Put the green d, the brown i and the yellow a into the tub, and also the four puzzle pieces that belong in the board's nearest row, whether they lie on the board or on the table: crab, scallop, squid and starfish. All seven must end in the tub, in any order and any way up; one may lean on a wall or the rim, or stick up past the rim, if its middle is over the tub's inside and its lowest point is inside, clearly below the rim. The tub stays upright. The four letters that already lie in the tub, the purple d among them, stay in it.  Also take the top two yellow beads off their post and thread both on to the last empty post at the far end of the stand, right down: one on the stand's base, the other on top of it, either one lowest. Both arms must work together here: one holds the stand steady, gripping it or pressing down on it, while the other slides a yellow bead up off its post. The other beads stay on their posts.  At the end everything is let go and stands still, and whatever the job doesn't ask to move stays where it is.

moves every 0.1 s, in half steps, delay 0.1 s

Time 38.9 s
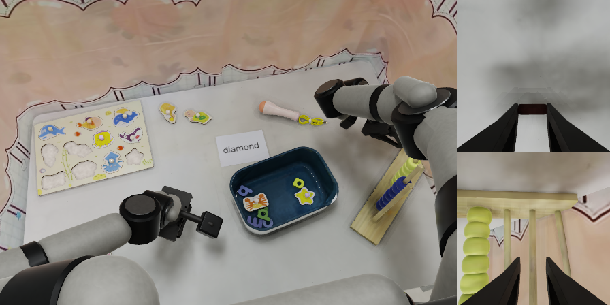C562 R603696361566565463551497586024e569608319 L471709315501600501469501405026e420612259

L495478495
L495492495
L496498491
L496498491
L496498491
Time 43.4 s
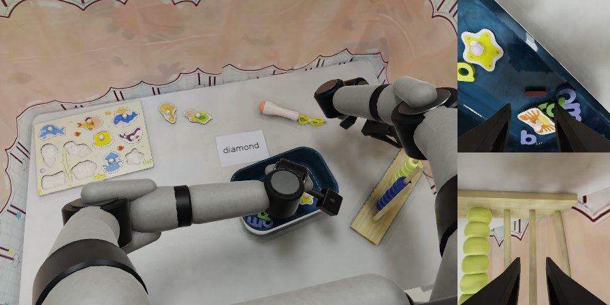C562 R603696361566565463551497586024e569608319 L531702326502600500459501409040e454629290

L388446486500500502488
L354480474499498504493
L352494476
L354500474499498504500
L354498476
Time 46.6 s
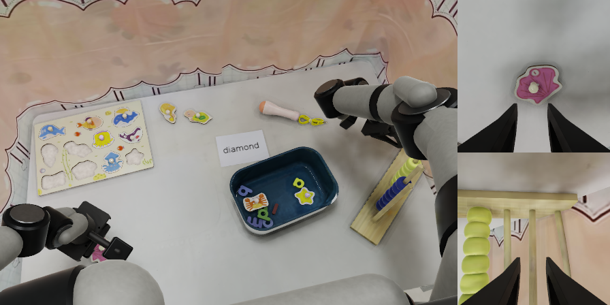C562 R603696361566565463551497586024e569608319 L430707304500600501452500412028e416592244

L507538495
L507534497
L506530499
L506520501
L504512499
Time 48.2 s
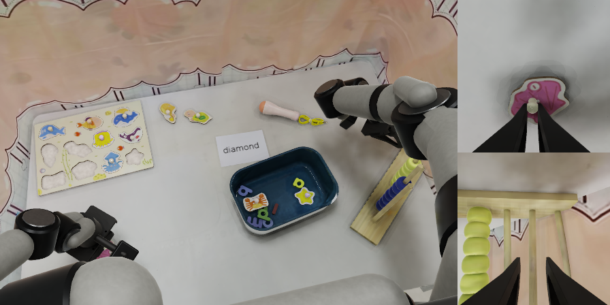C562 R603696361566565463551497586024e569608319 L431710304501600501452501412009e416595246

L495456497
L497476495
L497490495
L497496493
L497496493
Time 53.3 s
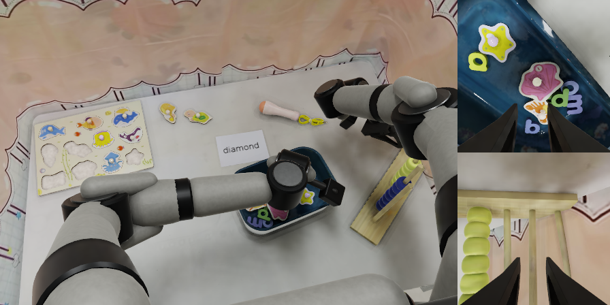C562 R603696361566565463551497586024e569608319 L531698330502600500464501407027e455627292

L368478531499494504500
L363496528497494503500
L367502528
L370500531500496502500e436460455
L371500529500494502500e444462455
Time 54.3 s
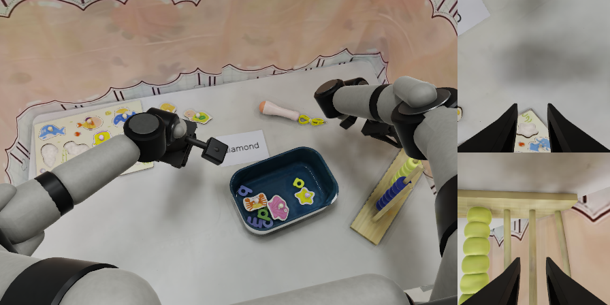C562 R603696361566565463551497586024e569608319 L468694348500600502470502405027e426611274

L372508525498492500500
L373506528498494500500
L380506527
L381506527498496500500
L412528520500496500500
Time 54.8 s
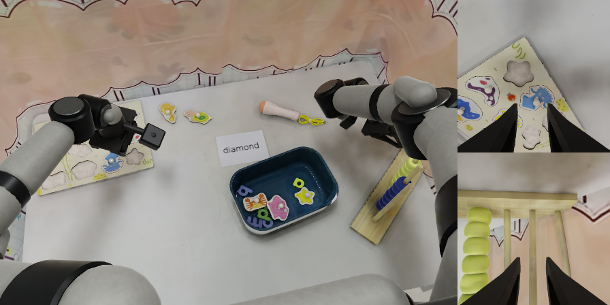C562 R603696361566565463551497586024e569608319 L434695356500600500475500403027e424611273

L446552513
L491558504498500498500
L508548500
L505518505
L501500506
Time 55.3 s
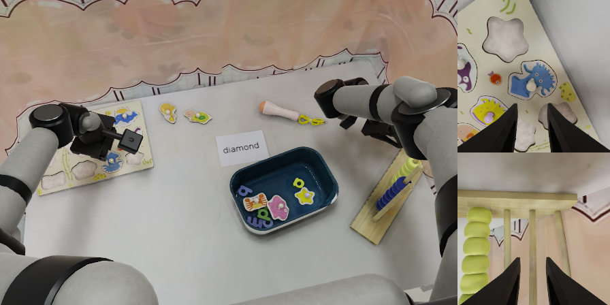C562 R603696361566565463551497586024e569608319 L427706357500600500477500403027e427616275

L499494504
L502496502
L502496502
L499496504
L500496502
L500496502
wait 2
L504516499
L509534496
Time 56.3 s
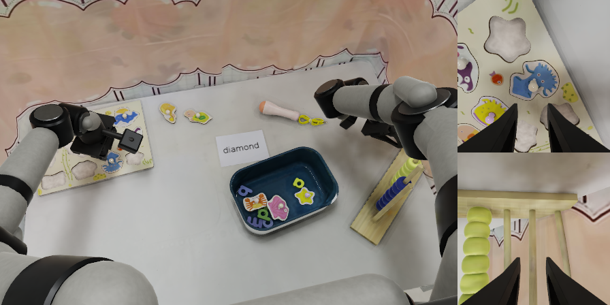C562 R603696361566565463551497586024e569608319 L427706358500600501476501403027e427618276

L509544496
L508546493
L505530497
L506516499
L504506501
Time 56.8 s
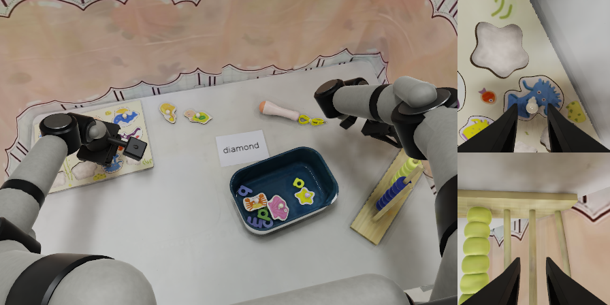C562 R603696361566565463551497586024e569608319 L428714357500600500477500403027e429621277

hold
L500504498500500500480
L500504498500500500480
L500504498498500500490
hold
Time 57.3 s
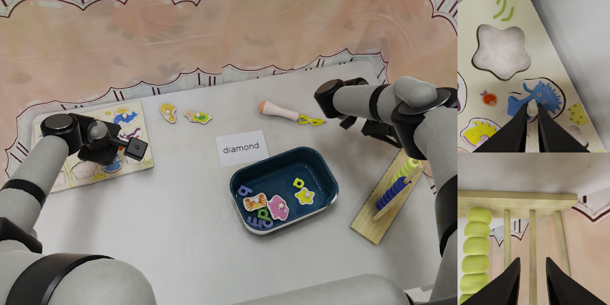C562 R603696361566565463551497586024e569608319 L428714357500600501476501403009e429621277

L500492498
L500480498
L498462498
L498450498
L489446502
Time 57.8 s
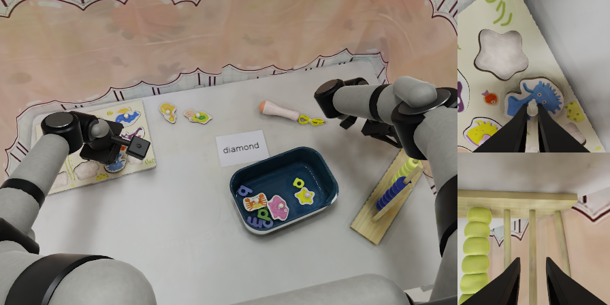C562 R603696361566565463551497586024e569608319 L431711357501600500475500403009e429620277

L489454502
L492474498
L497490497
L497496497
L498496498
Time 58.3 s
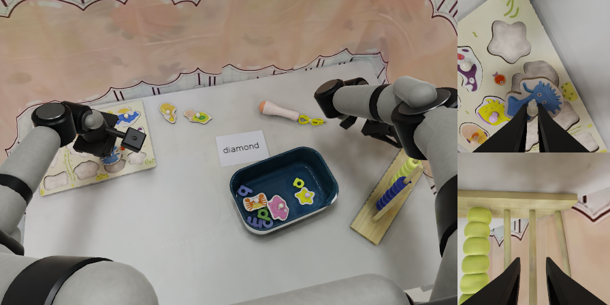C562 R603696361566565463551497586024e569608319 L430705357501600500476500403009e426616275

L497496497
L498496498
L498494500
L498496502
hold
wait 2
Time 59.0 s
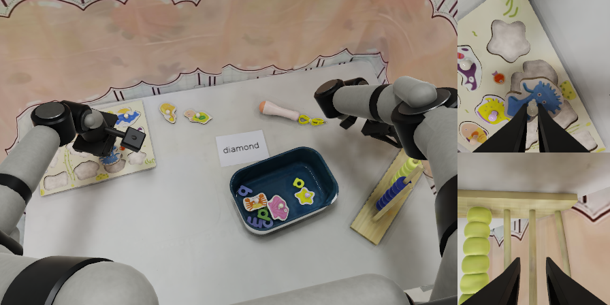C562 R603696361566565463551497586024e569608319 L429704357501600500476500403009e426615275

L524496495500502500495
L549490492500504500495
L583482487500510498495
L599476487502510498506
L612474483502512500500
L621474481500512500500
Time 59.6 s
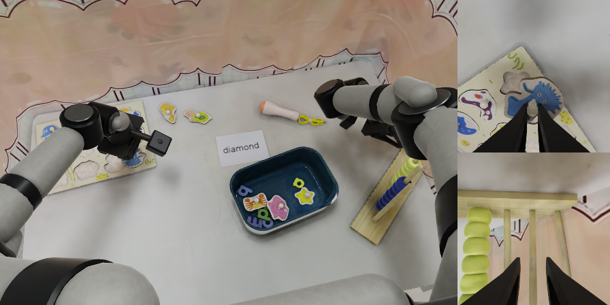C562 R603696361566565463551497586024e569608319 L447701354501600500470500405009e425614274

L627472482500512500500
L628470485502512500500
L638470485502516498500
L638470485502516498500
L636478485502514500500
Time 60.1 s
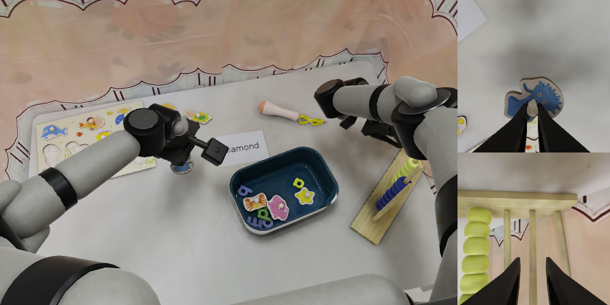C562 R603696361566565463551497586024e569608319 L477695348500600499461499408009e429614278

L640482485502516498500e550528544
L643490482502516498500
L645494480502514498500
L647500475500516498500
L643498482501514496500
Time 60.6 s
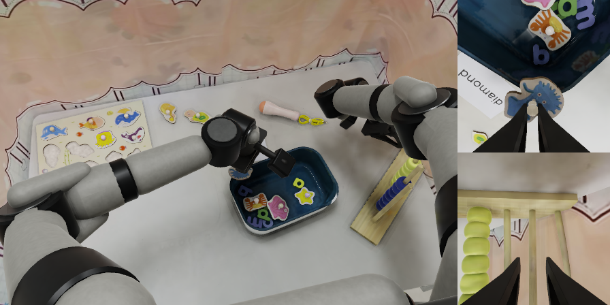C562 R603696361566565463551497586024e569608319 L515691342500600500449500414009e444620289

L622526484500512498500e585518541
L610550483500514498500e585524533
L563566491502510498500
L529570500503508497500
L511566498
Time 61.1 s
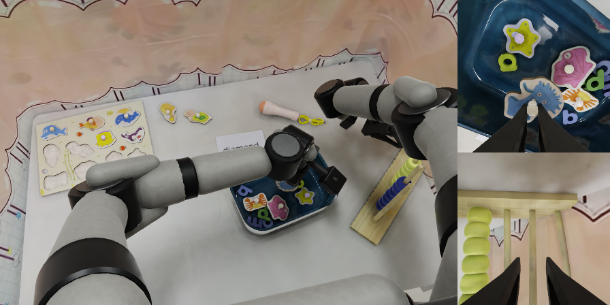C562 R603696361566565463551497586024e569608319 L535703340501600501441501419009e460626296

L502558498
L506528499500500498515
L513506499500502498515
L510500500500502498510
L510498500
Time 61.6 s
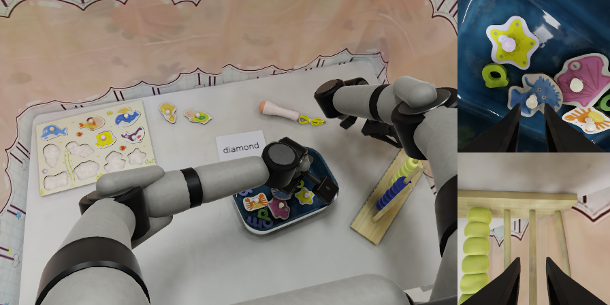C562 R603696361566565463551497586024e569608319 L534710339500600499441499419023e462630295

L508500502
L508500502
L506500501
hold
hold
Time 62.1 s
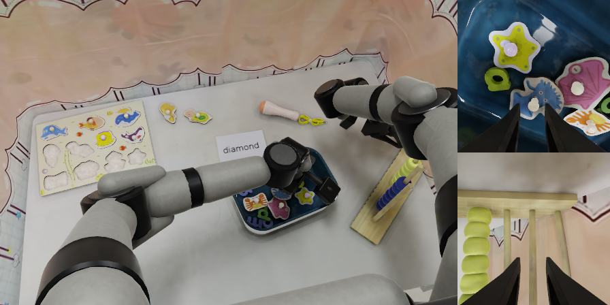C562 R603696361566565463551497586024e569609319 L535710339500600499441500419023e461629295

hold
R507516495 L500482502505504495500
R517532489 L502464502508510490500
R524542483 L504432499514520483500
R527540479 L495412503518522481500
R528522484 L531426478520526476476
R536508485 L565452455522530472476
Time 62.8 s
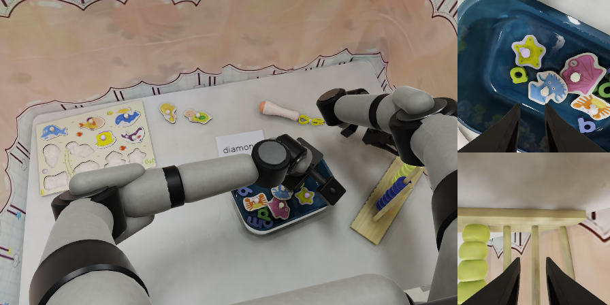C562 R607704359567565463551497586024e571612318 L540694338518598512430521432010e454626293

R534502485 L589484431523536470490
R528502484 L597502421521536470500
R519500488 L591508430518530473500
R516500491 L590506436518530475500
R509500496 L574500453515524479500
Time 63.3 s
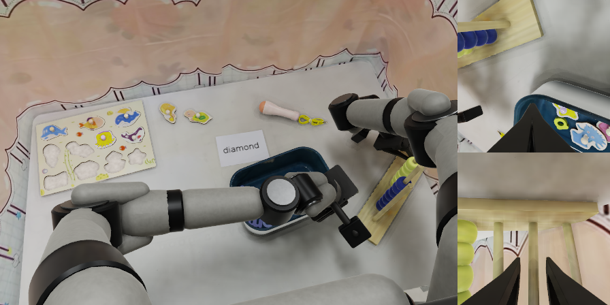C562 R613704356567565463551497586024e575612317 L563693321547586521423551462000e454630290

R505500497 L553502462512516484500e516528491
R503500497500502500475 L524502483506508493500
R503502497500502500475 L509504488
R505500497500502500489 L498502498
R502500498502502500491
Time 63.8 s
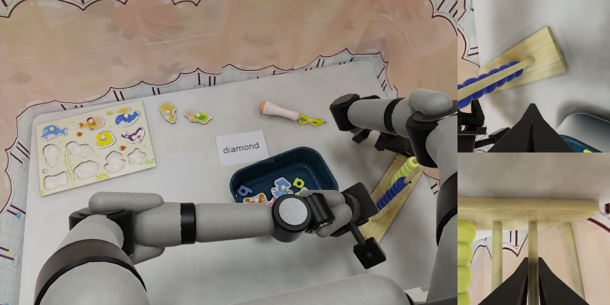C562 R613704356567565463551497586009e575612317 L570693317554581521424558470000e457634289

R502500498502502500491
R502500500500500498491
R493498505500492498491
R485498505500488500491
R481498504500484500491
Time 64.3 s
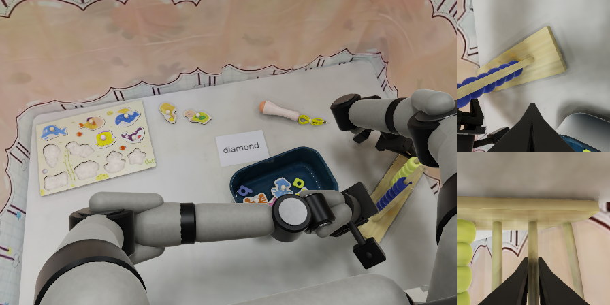C562 R611704356567565466548496588009e576611317 L570693317554581521424558470000e457634289

R483498504500484500491
R487498503500486498491
R487498503500486498491
R487500503500484498491
R487502503500484498491
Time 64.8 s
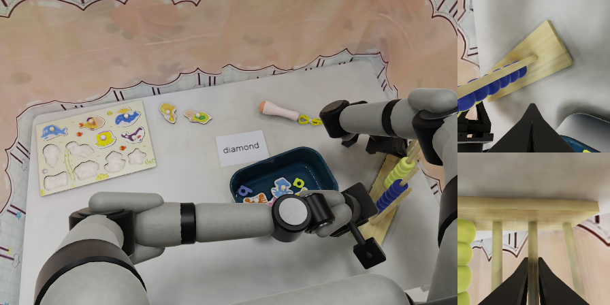C562 R606704357571566474538497593009e576610317 L570693317554582521424558470000e457634289

R496500501500490498491
hold
R508498500
R508500500
R508500500
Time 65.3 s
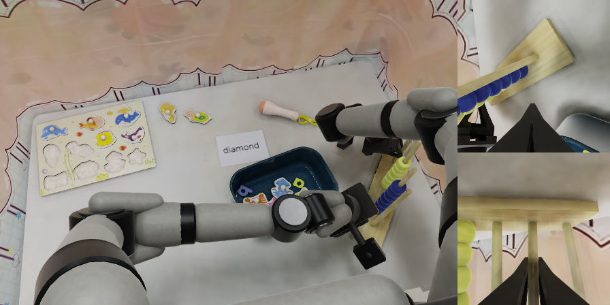C562 R605704357572566477533496594009e577609317 L570693317554582521424558470000e457634289

R506500501
R504500501
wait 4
R500498502500496500491
R495498503500492500491
R496498501
R496498501
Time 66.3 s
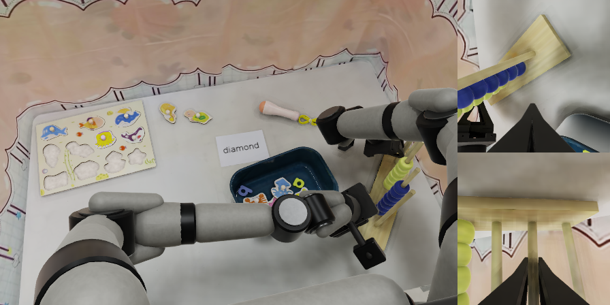C562 R605704358573565481529496596009e577609317 L570693317554582521424558470000e457634289

R496498501
R496498501
R496498501500500502515
R496500499500500502515
R496500499500502502513
hold
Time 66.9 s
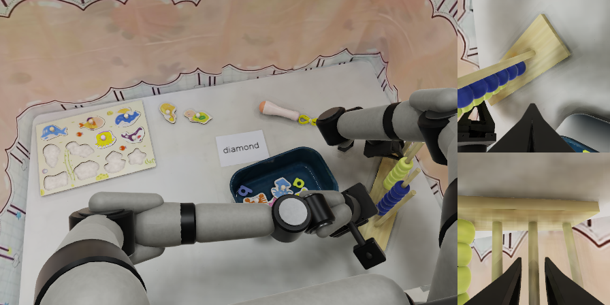C562 R605704357573565481529496596023e578608317 L570693317554582521424558470000e457634289

R496500501
R496500501
hold
R483496504
R469490510
R445482517
R428480519
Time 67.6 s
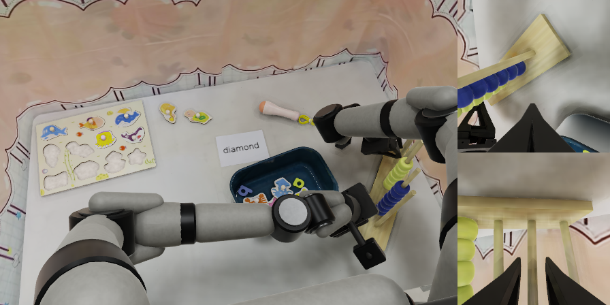C562 R601702359573565480530496595023e576606317 L570693317554582521424558470000e457634289

R429468499500500502519
R436456476499502504519
R462452451498506508511
R489450436498508510500
R510458445498510508500
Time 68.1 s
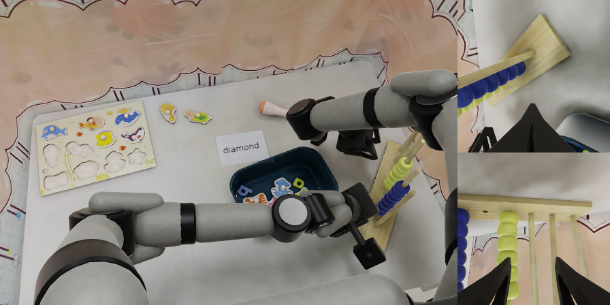C562 R586693351569569477532500595042e573599318 L570693317554582521424558470000e457634289

R510468463501508504500
R504484482
R499496494
hold
hold
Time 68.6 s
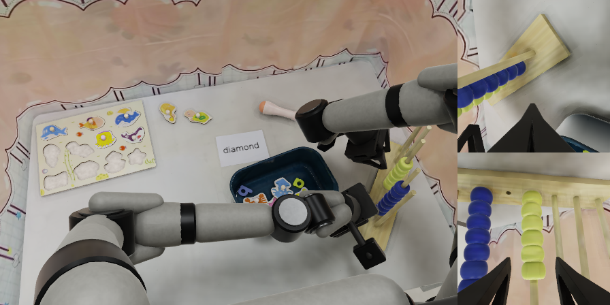C562 R588689346567570475534500594042e580593316 L570693317554582521424558470000e458635289

R513498497 L509514498
R526498491500500498500 L517530496
R540498484499500496500 L535548491
R545500483497498495500 L548558488
R543500483 L550556486
R536500487 L548552488
